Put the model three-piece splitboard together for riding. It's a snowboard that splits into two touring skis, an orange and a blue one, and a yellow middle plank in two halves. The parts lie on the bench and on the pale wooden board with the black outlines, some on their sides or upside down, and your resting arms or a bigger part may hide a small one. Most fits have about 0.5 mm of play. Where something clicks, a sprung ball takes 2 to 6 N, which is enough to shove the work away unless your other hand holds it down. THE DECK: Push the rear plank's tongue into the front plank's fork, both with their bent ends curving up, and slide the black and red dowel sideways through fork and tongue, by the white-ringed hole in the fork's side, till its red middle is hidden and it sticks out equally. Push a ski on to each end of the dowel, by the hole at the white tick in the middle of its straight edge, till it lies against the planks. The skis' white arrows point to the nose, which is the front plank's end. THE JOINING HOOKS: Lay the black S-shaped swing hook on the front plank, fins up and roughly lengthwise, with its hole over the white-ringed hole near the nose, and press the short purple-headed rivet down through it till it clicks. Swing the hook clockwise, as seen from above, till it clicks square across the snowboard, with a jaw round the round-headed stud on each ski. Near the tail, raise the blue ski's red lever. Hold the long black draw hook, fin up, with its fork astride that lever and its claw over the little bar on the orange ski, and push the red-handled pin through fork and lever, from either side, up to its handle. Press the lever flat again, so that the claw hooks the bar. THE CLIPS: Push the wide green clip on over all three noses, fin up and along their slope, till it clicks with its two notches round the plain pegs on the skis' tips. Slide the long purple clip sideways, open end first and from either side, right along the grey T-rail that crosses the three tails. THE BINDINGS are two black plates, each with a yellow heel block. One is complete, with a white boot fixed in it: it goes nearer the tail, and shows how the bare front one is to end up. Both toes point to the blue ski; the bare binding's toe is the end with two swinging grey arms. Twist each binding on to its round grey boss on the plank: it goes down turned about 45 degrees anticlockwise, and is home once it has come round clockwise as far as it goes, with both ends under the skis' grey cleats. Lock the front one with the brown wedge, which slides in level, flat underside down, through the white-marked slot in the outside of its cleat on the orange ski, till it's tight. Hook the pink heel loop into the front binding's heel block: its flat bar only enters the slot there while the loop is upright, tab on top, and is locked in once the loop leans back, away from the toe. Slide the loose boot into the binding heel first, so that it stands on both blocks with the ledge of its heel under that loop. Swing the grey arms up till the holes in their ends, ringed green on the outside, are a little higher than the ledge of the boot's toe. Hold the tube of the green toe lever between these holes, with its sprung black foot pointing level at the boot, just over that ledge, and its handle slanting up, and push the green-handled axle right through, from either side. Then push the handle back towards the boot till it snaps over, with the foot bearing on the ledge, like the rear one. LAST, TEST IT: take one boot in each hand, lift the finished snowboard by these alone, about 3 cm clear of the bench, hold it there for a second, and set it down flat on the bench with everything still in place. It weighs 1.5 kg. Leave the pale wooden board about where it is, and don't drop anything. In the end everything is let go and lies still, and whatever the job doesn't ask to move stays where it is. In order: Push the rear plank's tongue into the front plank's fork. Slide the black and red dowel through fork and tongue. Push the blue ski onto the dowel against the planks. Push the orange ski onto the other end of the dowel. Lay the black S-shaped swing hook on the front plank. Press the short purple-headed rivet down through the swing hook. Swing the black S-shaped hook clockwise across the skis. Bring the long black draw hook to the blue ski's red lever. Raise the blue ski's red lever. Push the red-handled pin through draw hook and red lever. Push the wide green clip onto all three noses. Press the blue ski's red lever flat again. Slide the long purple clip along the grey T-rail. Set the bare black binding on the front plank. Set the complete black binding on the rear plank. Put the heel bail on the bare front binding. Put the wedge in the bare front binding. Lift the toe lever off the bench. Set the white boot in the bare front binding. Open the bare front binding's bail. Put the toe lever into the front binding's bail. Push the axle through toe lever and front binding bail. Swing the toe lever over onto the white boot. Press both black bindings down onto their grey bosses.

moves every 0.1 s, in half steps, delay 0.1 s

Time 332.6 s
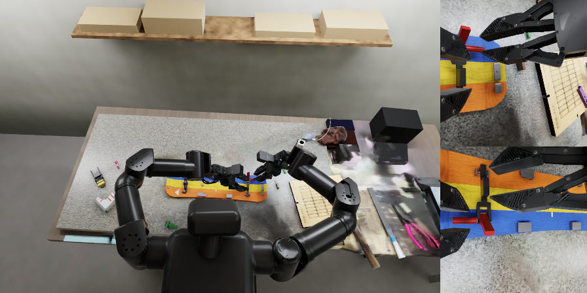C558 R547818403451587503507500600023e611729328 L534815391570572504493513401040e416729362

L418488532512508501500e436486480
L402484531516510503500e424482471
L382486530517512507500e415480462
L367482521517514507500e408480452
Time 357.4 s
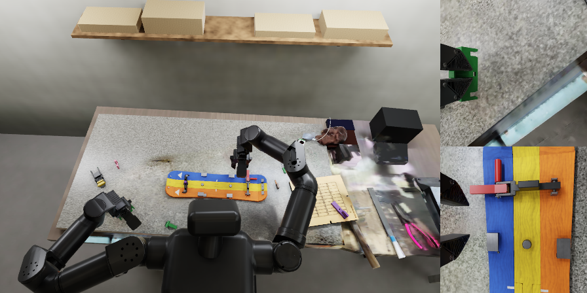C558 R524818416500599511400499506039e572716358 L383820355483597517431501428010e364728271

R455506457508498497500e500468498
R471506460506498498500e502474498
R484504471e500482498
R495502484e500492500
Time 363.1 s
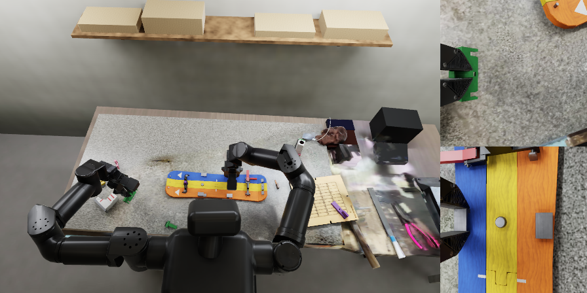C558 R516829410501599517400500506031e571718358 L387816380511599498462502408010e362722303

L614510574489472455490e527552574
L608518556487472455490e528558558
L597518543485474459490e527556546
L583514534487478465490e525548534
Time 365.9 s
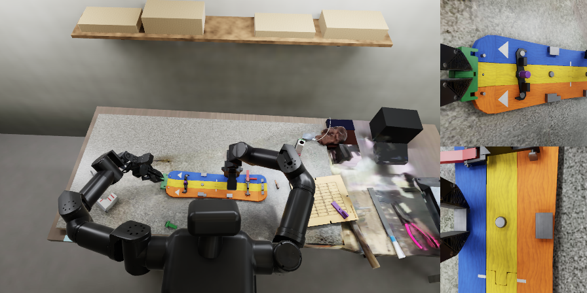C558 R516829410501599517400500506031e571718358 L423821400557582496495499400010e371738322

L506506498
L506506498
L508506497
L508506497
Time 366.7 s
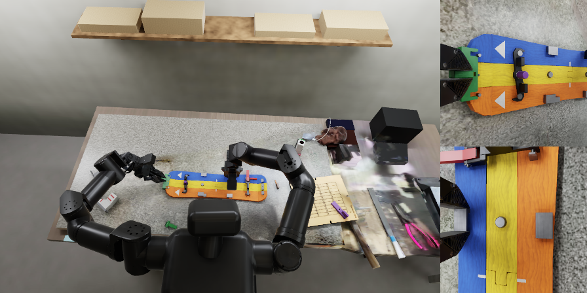C558 R516829410501599517400500506031e571718358 L425822400557582497495499400010e372739323

L510504497
L510504497
L510504499
L512504499
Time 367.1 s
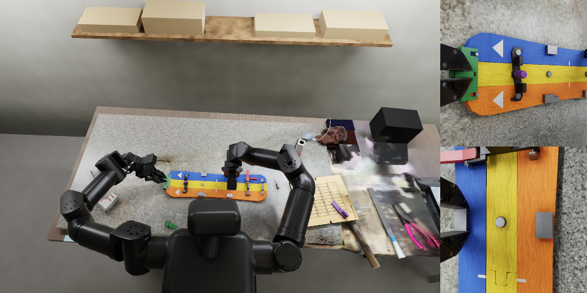C558 R516829410501599517400500506031e571718358 L427822399557582496495499400010e372739323

L512506499
L508504499
L504502500
L504502498
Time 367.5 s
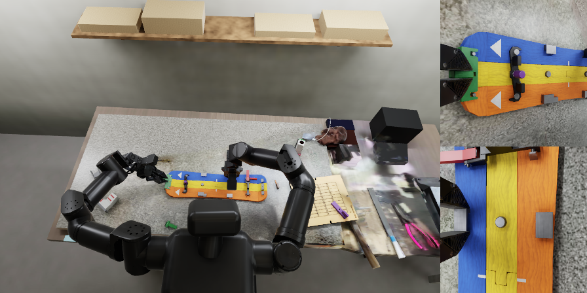C558 R516829410501598517400500506031e571718358 L428823399557582496495499400010e372739323

L504502498
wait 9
L502500500
L500500500
R498500498500498500514 L500500500500500500514
R498500498500498500514 L500500500500500500514
R498500498500500500512 L500500500500500500512
R500500500500500500505 L500500500500500500505
hold
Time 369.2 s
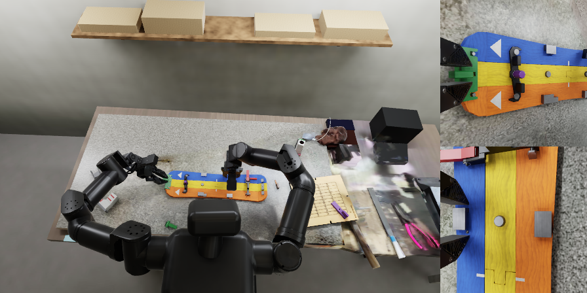C558 R516829410501598517400500505043e571718358 L428823399557582496495499400022e372739323

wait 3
R502494500 L498492500
R502490500 L494486500
R502490500 L492480501
R500490500 L490480503
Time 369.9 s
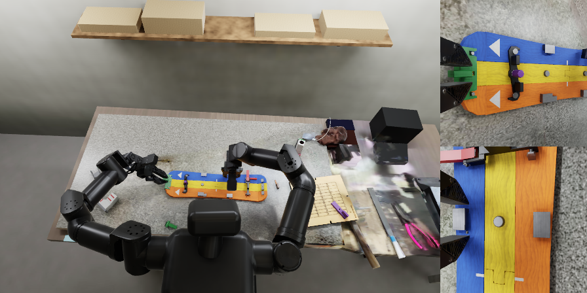C558 R516828409501599517400500505043e571718358 L428822399557582496495499400022e372739323

R500490500 L492482503
R500490500 L494484500
R500490500 L494486500
R500492500 L494486500
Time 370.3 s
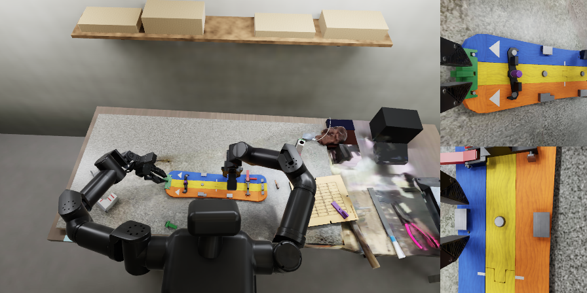C558 R516827409501599517400500505043e572717358 L427819399557582496495499400022e371738322

R500492500 L494488502
R500492500 L494488502
R500492502 L494490500
R500492502e508506497 L494490500
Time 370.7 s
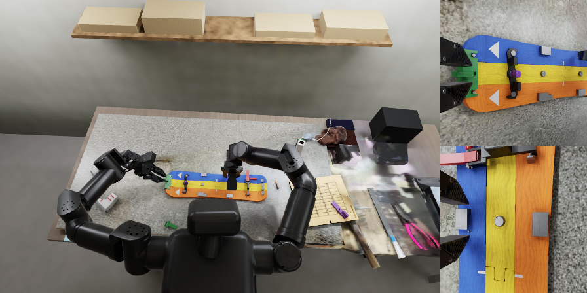C558 R516826409501599517400500505043e572717358 L426817399557582496495499400022e371737322

R502494502e508506497 L494490500
R500498498 L496490502
L496492500
R500496498 L496492500
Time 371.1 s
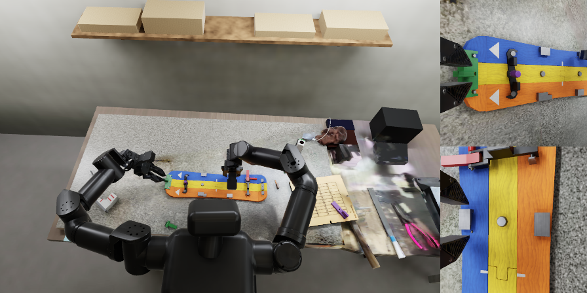C558 R516825409501598517400500505043e573717357 L426816399557582496495499400022e370736322

R500496498 L494492500
R500496500 L496492502
R500494502 L496492500
R500494502 L496492500
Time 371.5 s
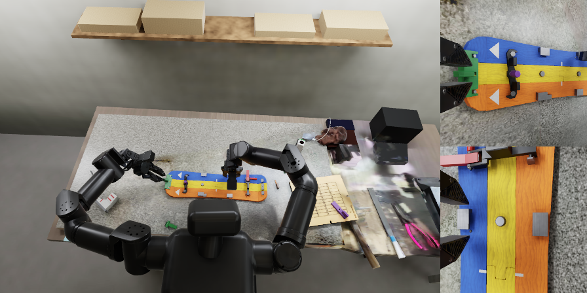C558 R516825409501599517400500505043e573717357 L426815399557582496495499400022e370736322

R502494500 L494492500
R502494500 L496490500
R500494502 L496490500
R500494502 L496494502
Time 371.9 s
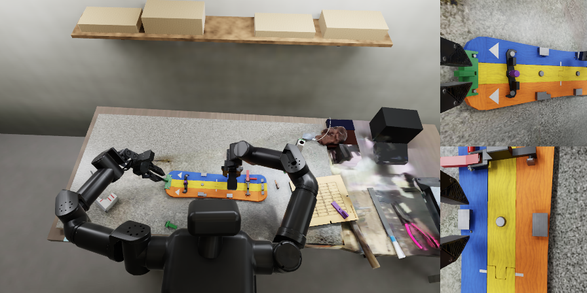C558 R516824409501599517400500505043e573717357 L425814399557582496495499400022e370736321

R500496502 L496496502
L496496500
L498496500
hold
hold
L496498500
L496498500
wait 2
R526478502500512498500e524488492
R580434496504536496500e570460471
R619398483504554494500e605440448
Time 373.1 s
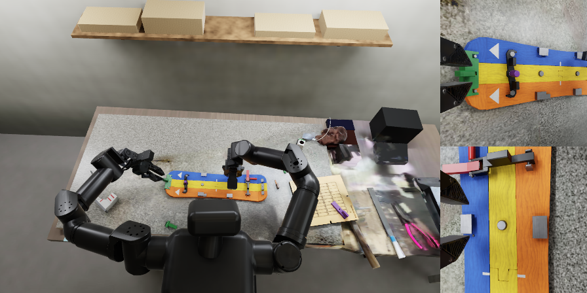C558 R520821408504599517401502513043e576715356 L425813399557582496495499400022e370735321

R600410473502544494500e589450450
R543456485502518498500e540478473
R508490493
hold
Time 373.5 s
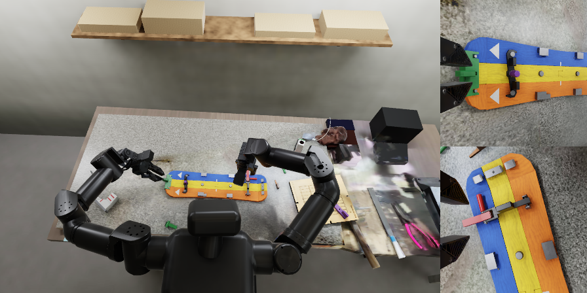C558 R535807405511598516407505535043e590707349 L425813399557582496495499400022e370735321

hold
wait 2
R508502501500506500500e502500500
R528506506498518502500e508496495
R559512510496534502500e515490489
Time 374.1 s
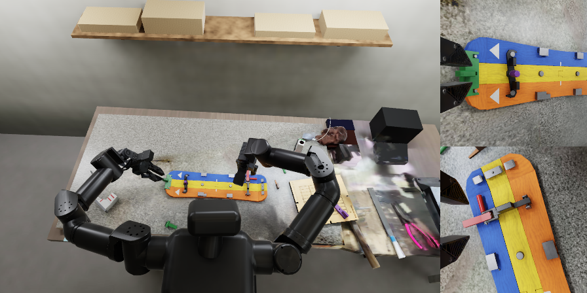C558 R536808405511598515408504538043e591707348 L425813399557582496495499400022e370735321

R596514519496552502500e523486482
R628516521496566502500e530484474
R662516519500578502500e538482467
R689516509502588500500e541480461
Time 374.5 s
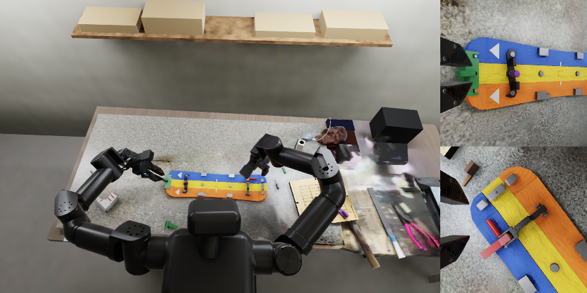C558 R556811408512599508430503571043e595705344 L425813399557582496495499400022e370735321

R714514491502596496500e541482459
R728510470501602492500e541484455
R734508441503602488500e541486453
R730506413501600486500e540488449
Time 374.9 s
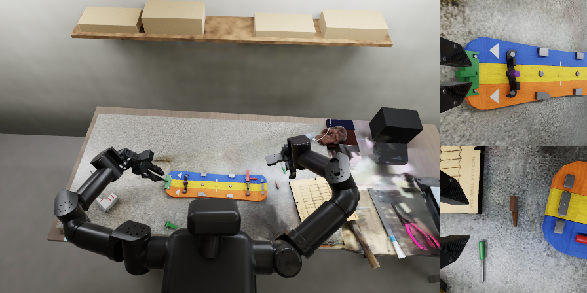C558 R598814404517599498493503600043e604702336 L425813399557582496495499400022e370735321

R714504386499598486500e538494449
R689504370497592484500e535496451
R656502359495582484500e529498456
R623502363493570486500e525500460
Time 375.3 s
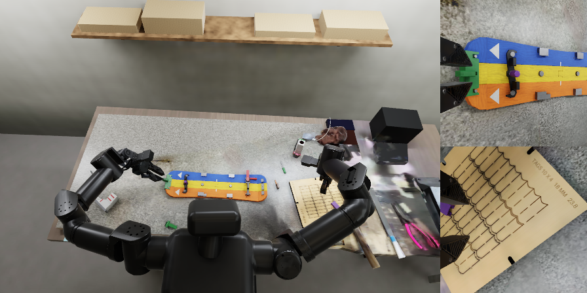C558 R638815380520597484558502582043e611700326 L425813399557582496495499400022e370735321

R590500379493556490500e520502467
R560500408493542492500e514502477
R534498443496526494500e507502487
R515498479500510498500e504500494
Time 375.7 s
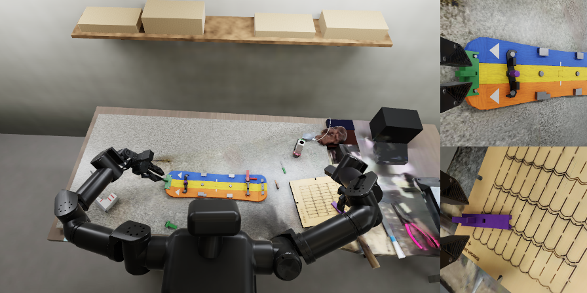C558 R654816357518594471584500554043e615701320 L425813399557582496495499400022e370735321

R506498496
hold
hold
hold
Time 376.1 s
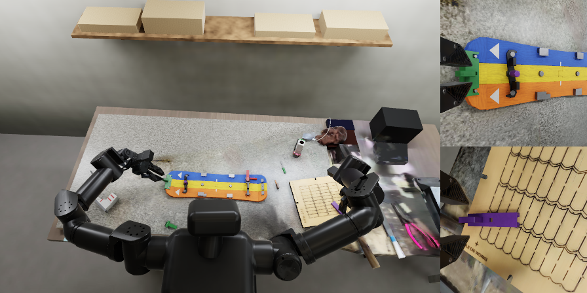C558 R655815356518594472585500553043e615701320 L425813399557582496495499400022e370735321

R502512498500500500484
R504522494500498500484
R504516494498498500488
R504514494498500500493
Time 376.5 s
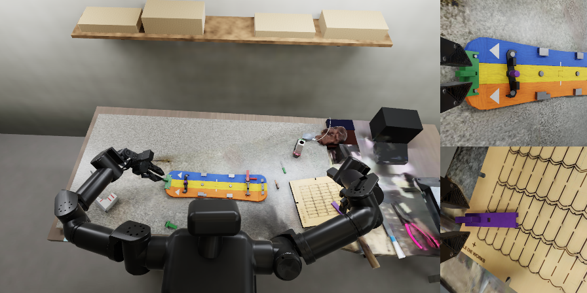C558 R655818356518594472585500553030e615702320 L425813399557582496495499400022e370735321

R506518498
R504516496
R504516494
R504516496
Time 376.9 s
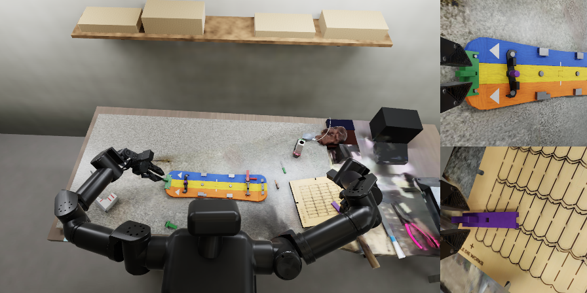C558 R656821355518594471584500554025e615704321 L425813399557582496495499400022e370735321

R504516494
R502512496
R500508498
R502506500
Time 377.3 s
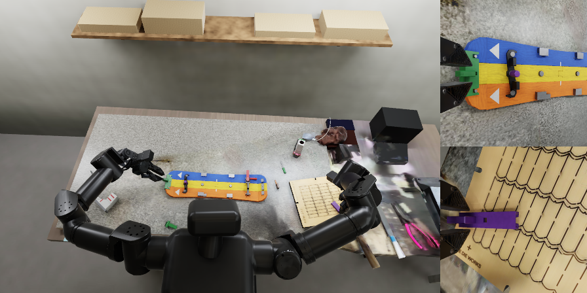C558 R657823354518594471584500553025e615705321 L425813399557582496495499400022e370735321

R502504500502500500474
R502502500500500500474
R498502498500500500483
R498502498500500500491
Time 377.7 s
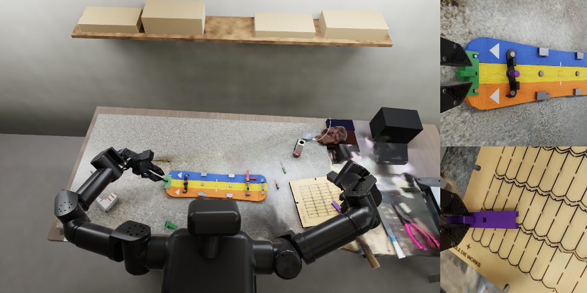C558 R657824354518594472585500553010e615705320 L425813399557582496495499400022e370735321

R498502498500500500491
R498502498500500500491
R498490498
R498478498
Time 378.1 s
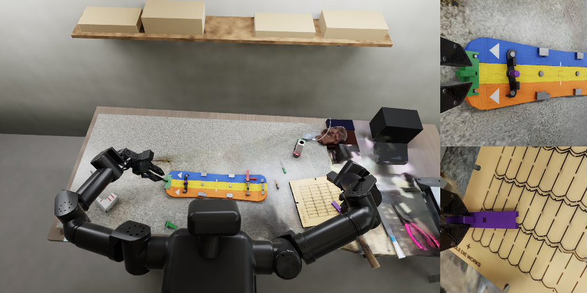C558 R657823354518594472584500554010e616705320 L425813399557582496495499400022e370735321

R500482500
R500480502
R502474498
R502480500
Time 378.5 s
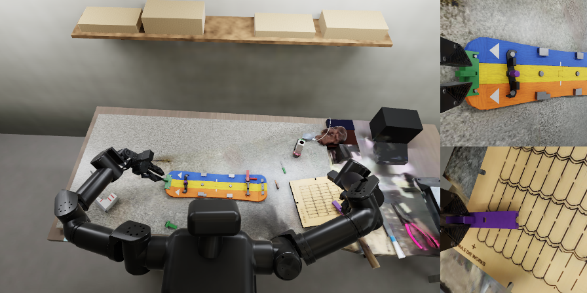C558 R657820354518594472584500554010e616703319 L425813399557582496495499400022e370735321

R500492500
hold
hold
hold
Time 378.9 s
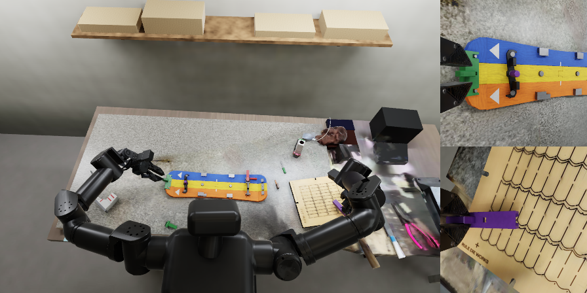C558 R657818354518594472584499554010e616702318 L425813399557582496495499400022e370735321

L524486498e498496500
L563462487498500496500e496488498
L575454483e496486496
L539474487e496492496
L510494495
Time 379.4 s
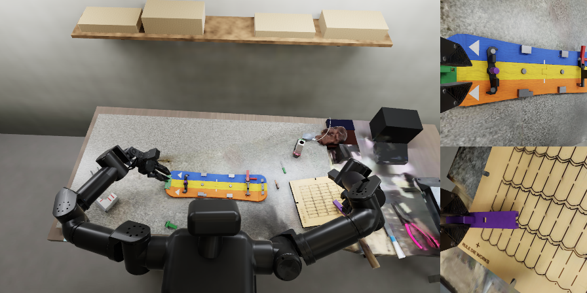C558 R657818354518594472584499554010e616702318 L435807397558581495495498400022e369734321

hold
hold
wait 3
L520504503500498498500e504506506
L571514507500496494500e516518521
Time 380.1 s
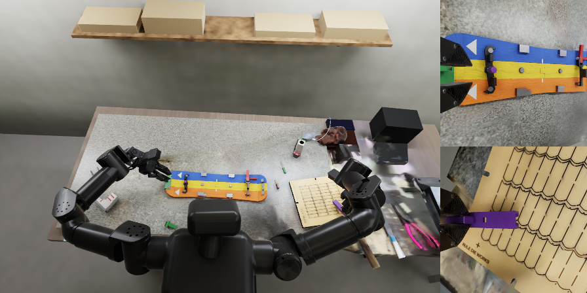C558 R657818354518594472584500554010e616702318 L435807397558581496495498400022e370734322

L637526502499498488500e531534542
L692536488499500486500e548544561
L718536470499502488500e563550570
L723530446497506492500e573550571
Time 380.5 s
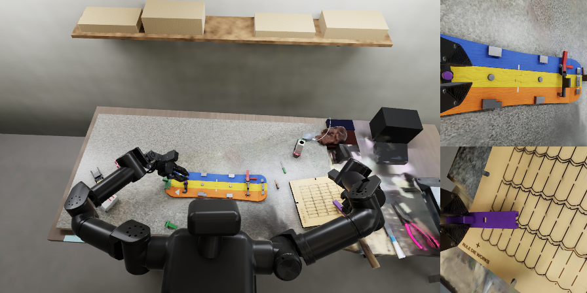C558 R657818354518594472584500554010e616702318 L468814397564577499501499400022e378741331

L707524427500508496500e579544567
L675518419502510500500e574536557
L629510425502510502500e563526544
L579504450502508502500e542516527
